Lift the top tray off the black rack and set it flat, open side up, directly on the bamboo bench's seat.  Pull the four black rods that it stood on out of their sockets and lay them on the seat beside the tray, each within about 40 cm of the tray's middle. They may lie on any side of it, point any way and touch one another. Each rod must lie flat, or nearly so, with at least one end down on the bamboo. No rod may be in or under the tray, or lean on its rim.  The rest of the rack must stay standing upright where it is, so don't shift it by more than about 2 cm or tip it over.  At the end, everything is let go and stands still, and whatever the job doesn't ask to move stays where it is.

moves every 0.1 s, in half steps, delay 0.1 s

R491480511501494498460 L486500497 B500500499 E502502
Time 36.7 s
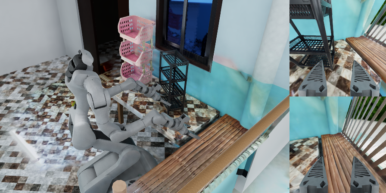C534 R591814602574560531539500408119e451762553 L551817703571562533540503408119e407762660 E500539

R481460525503486499460 L473500493
R467432545503476499460 L451506487498500504500
R458414556503470497476 L440508484
R455396564504466495485 L425508478498498506500
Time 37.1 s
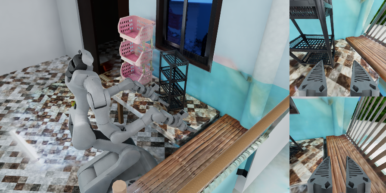C534 R585802610569558543552501415052e454763548 L544816701570563533540504408119e401763657 E500539

R454388565504464495500 L413508475498498506500
R453382567504462495500 L407510473498498506500
R455382568504462495500 L403512473498498506500
R456382566505462493500 L401510473498500506500
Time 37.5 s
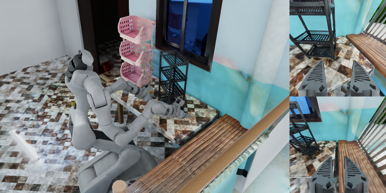C534 R574780623557555562572503431049e463761541 L527817696568565534541504409119e387764652 E500539

R456382566505462493500 L401510473498500506500
R456382566505462493500 L402510471497498507500
R456380566505462493500 L403512469497498507500
R456378566505462493500 L407510473498498506500
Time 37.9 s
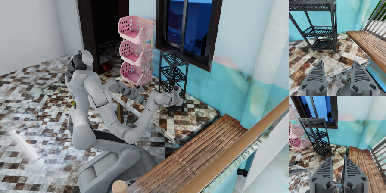C534 R564758636539550577589502454049e478754538 L509817691566568533542504409119e372762647 E500539

R457380564504462495500 L411510475
R460386561504464495500 L426506476497500503500
R462388560504466495500 L434504477
R468400552507472494500 L445502482498500504500
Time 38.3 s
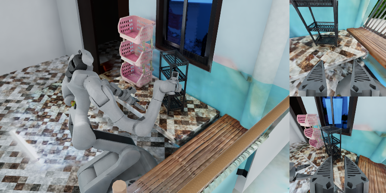C534 R553737649518548586598502479049e493743538 L493818687564570533542504409119e359758642 E500539

R476412542507478494500e553438502 L452502485
R480440533503482497500e542450498 L465502490
R497452518502490496500 L475502492
R495474511 L487500495
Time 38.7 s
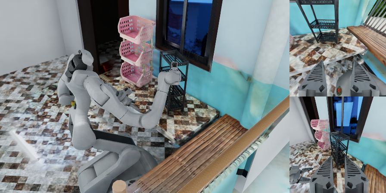C534 R550724655508545589600500491049e501734539 L486819685563571533542505409119e352754639 E500539

R495490507 L496498498
R494498504
R495498502 L503496499
R495498502 L503496499
R495498502
R495498502
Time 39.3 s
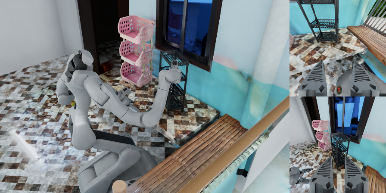C534 R550723656508544589600499492049e502732540 L485819685563571533542504409119e351753639 E500539

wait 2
B504502505
B509504511
B513506516
B517507518
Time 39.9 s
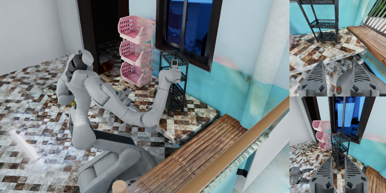C534 R549723658506544589600500493049e504732541 L485819685563571533543504410119e352753638 E500539

B519508519
B520509519
B520509519
B520509520
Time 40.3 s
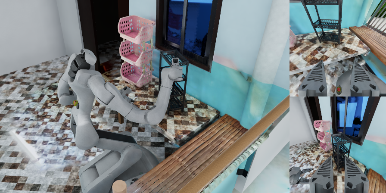C534 R551723665503544590600500497049e509732546 L485819690561571535546504412119e353753638 E500539

B520509520
B520509520
B520509520
B520510519
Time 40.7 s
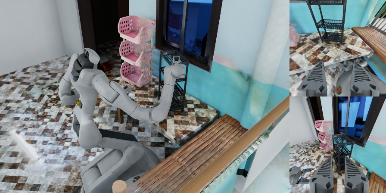C534 R551723672499544590600500501049e515732552 L485819695560571538550504413119e355753637 E500539

B520510519
B520510519
B520509519
B520509520
